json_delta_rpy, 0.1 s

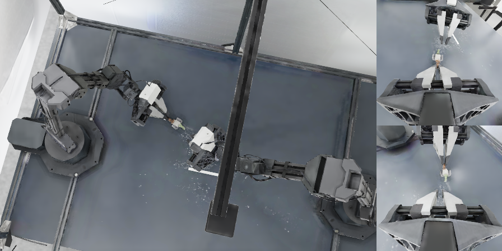R 93 80 39, 31 72 -62, 92 -39 0, 12. L 152 183 39, -30 -78 -55, -95 29 10, 5. Camera -135 39 1444, 19 4 -98, 21 -98 0

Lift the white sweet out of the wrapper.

{"right": {"position": {"x": -4.3, "y": -2.1, "z": -3.8}, "rotation": {"roll": -0.5, "pitch": -0.1, "yaw": 1.1}, "grip": 0.18}, "left": {"position": {"x": -7.3, "y": -0.1, "z": 5.7}, "rotation": {"roll": -0.4, "pitch": 0.1, "yaw": 1.8}, "grip": 0.00}}
